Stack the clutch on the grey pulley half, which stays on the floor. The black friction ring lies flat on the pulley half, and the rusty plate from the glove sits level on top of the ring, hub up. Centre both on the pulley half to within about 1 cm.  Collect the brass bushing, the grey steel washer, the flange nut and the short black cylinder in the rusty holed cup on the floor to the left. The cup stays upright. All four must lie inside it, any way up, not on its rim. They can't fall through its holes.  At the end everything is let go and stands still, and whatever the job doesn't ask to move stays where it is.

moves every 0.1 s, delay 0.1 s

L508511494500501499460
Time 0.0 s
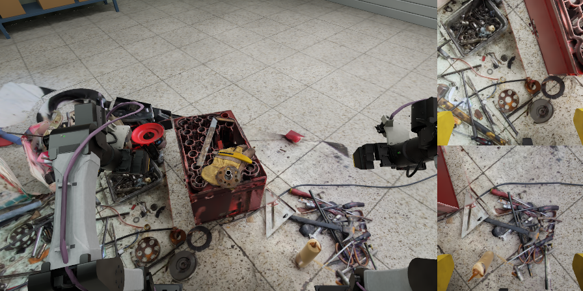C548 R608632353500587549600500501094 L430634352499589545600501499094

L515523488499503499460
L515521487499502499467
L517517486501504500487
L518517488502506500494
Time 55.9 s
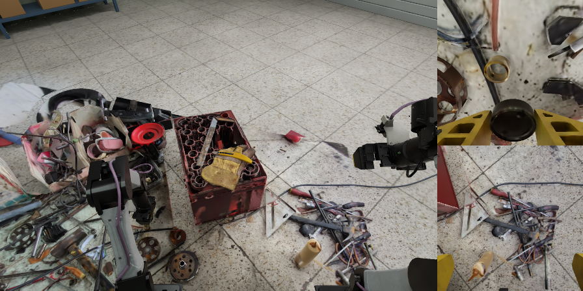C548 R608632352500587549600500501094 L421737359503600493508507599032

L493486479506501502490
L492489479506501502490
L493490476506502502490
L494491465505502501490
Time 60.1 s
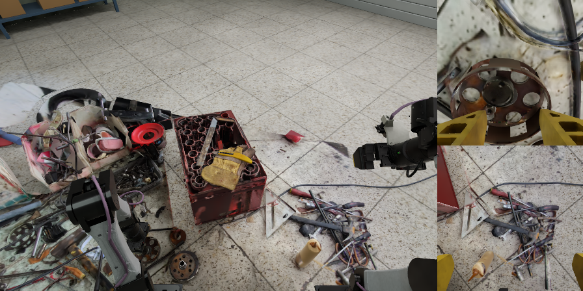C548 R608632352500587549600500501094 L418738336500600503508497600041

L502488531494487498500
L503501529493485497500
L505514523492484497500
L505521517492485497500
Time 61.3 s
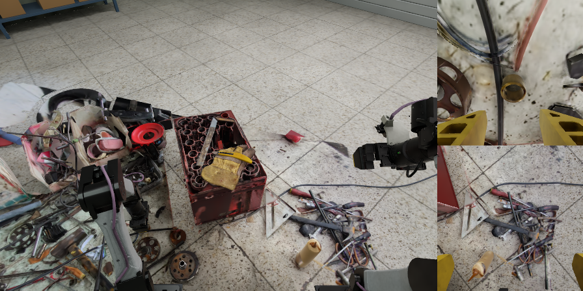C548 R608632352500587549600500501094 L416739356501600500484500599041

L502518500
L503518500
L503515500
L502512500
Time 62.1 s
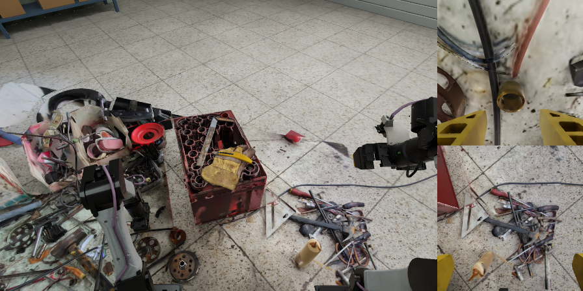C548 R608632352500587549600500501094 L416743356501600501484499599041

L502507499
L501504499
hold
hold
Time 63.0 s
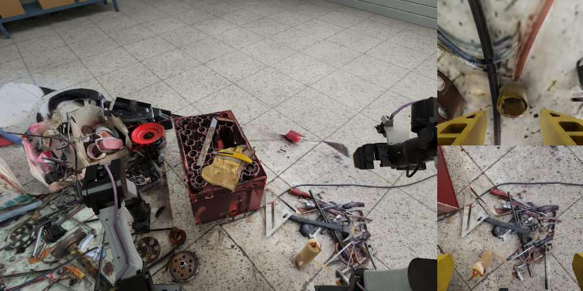C548 R608632352500587549600500501094 L416746356501600499483501599041

L498511499
L498507501
L497504502
L498502501
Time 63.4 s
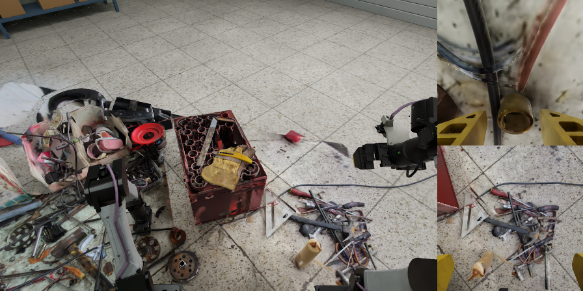C548 R608632352500587549600500501094 L417749356501600498483502599041

L498501500
hold
L499501499
L499501498
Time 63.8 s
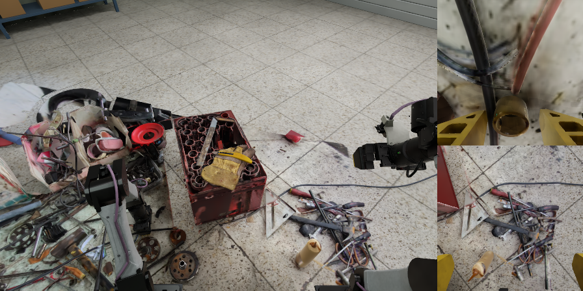C548 R608632352500587549600500501094 L416749356501600499483501599041

hold
L499500499499500500460
L500500499499500500460
L500500499499500500476
L500500499499500500476
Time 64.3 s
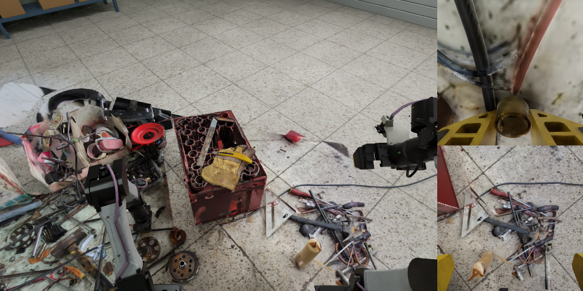C548 R608632352500587549600500501094 L416750356501600499483501599025

L500500499499500500476
L500485499
L500470498
L505454488
L508440481
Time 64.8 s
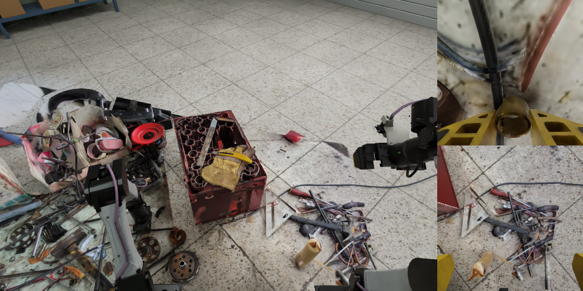C548 R608632352500587549600500501094 L417747355501600497483503599025

L513452469
L515472460
L518491455
L514497468
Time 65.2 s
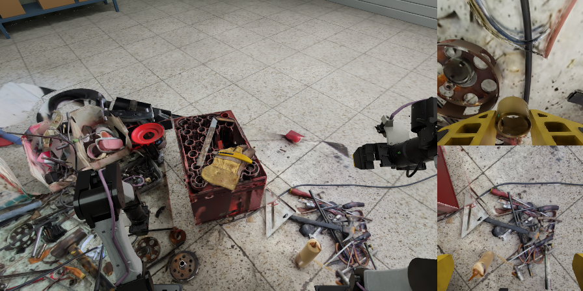C548 R608632352500587549600500501094 L420734345501600497483503599025

L510502480503500500490
L506507490507499501490
L507511488507499501490
L506509491506499501490
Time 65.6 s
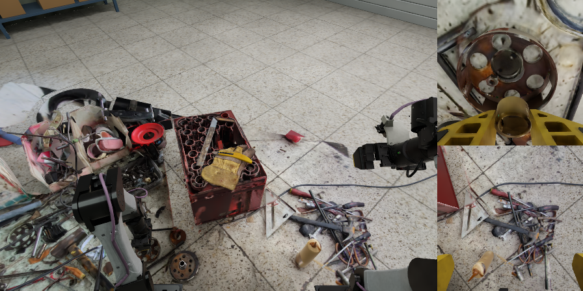C548 R608632352500587549600500501094 L424737333502600493484507598025

L503511501506499501490
L501512507506499501490
L501514506505499501490
L502512504504499500490
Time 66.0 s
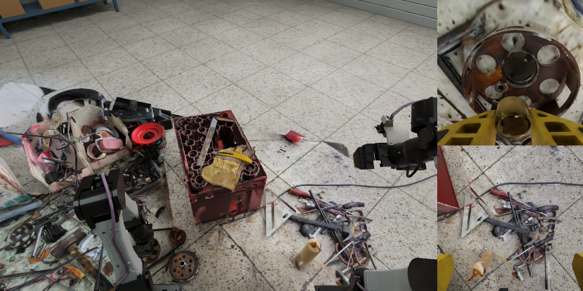C548 R608632352500587549600500501094 L425741331501600496484504599025

L501509504503499500490
L501508504503499500490
L501508504
L501508504
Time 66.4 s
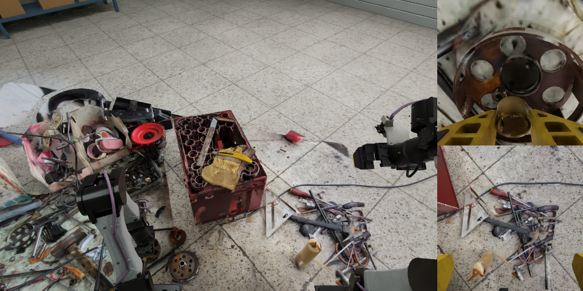C548 R608632352500587549600500501094 L425745331501600496484504599025

L501506504
L501503505
L501500505
L501499505
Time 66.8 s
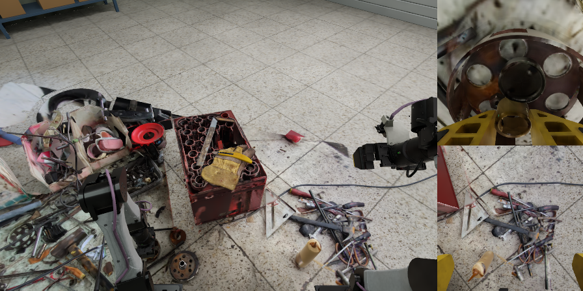C548 R608632352500587549600500501094 L425747331501600497484503599025

L501499504
L501499503
L501499503
L502499502
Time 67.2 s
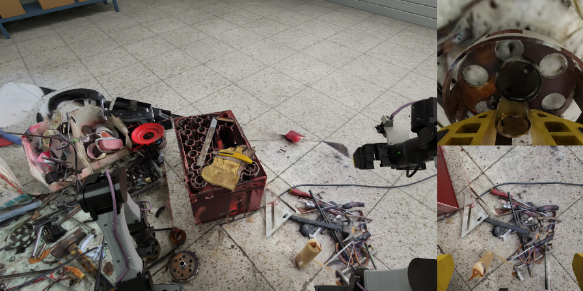C548 R608632352500587549600500501094 L425747332501600498483502599025

L502499501
L502499500
hold
hold
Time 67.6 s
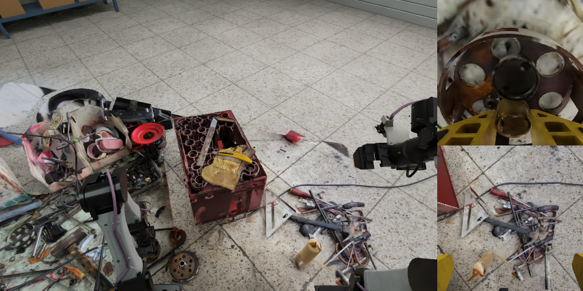C548 R608632352500587549600500501094 L425747332501600498483502598025

hold
hold
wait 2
L499499501500501500514
L499499501501501500509
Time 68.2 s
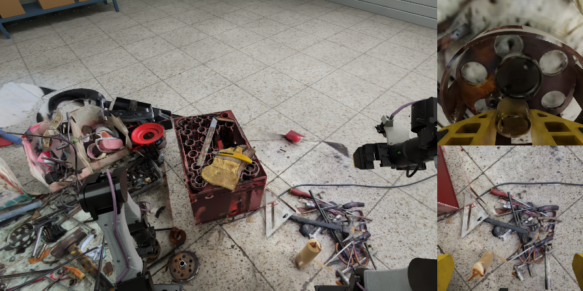C548 R608632352500587549600500501094 L426747332501600498483502598025

L499486501501501500508
L499473501
L499457501500501501526
L500450498498501500526
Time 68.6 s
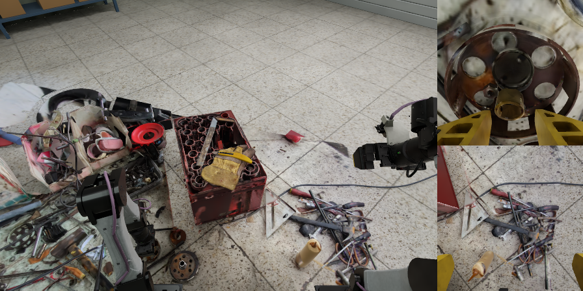C548 R608632352500587549600500501094 L425742334501600502483498598040

L502455490495500499514
L503462486493500498500
L504478486492500498500
L503490488493501498500
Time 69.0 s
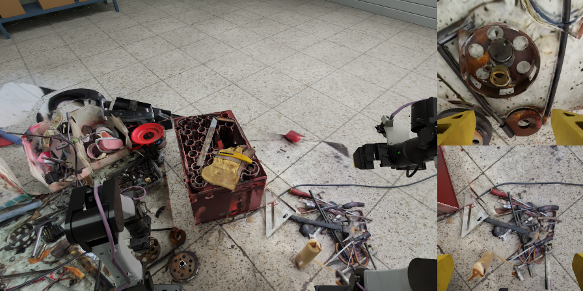C548 R608632352500587549600500501094 L425727335500600504483496598059

L502498491494501499500
L501499495497501500500
hold
hold
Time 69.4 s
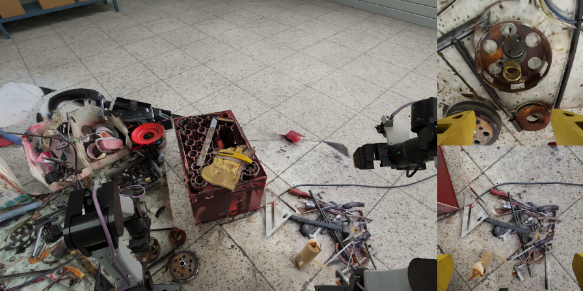C548 R608632352500587549600500501094 L426726332501600500483500598059

hold
L498499502
L498499502
L498500502
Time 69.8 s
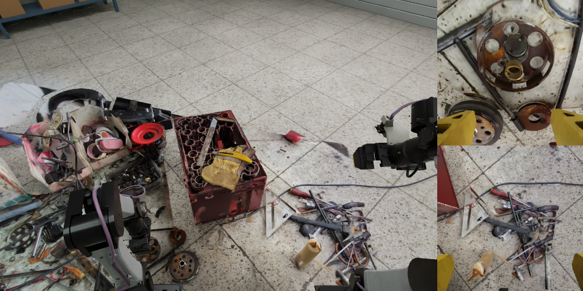C548 R608632352500587549600500501094 L426725332501600499483501599059

hold
hold
hold
hold
hold
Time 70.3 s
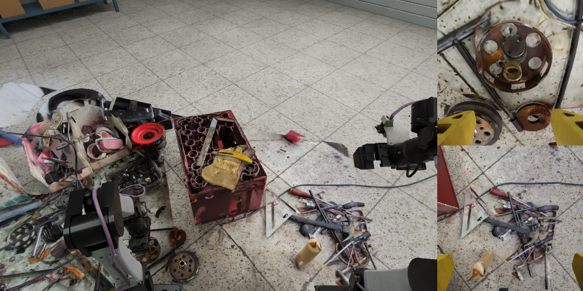C548 R608632352500587549600500501094 L426725332501600499483501599059

hold
hold
hold
hold
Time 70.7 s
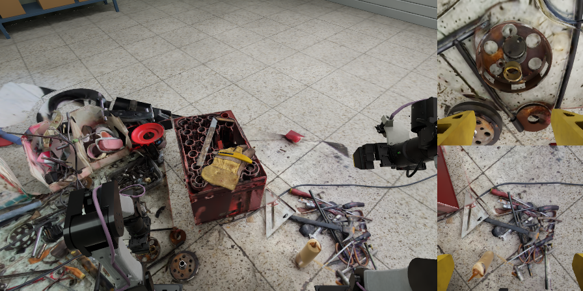C548 R608632352500587549600500501094 L425725332501600499483501599059

hold
hold
hold
hold
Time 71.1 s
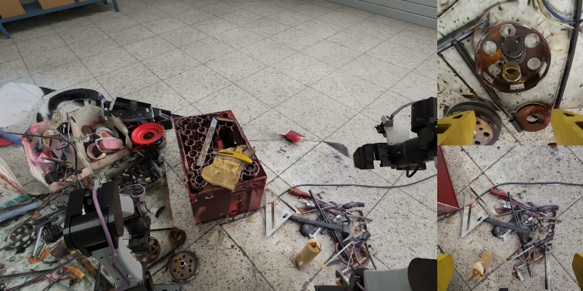C548 R608632352500587549600500501094 L425725332500600500483501599059

done
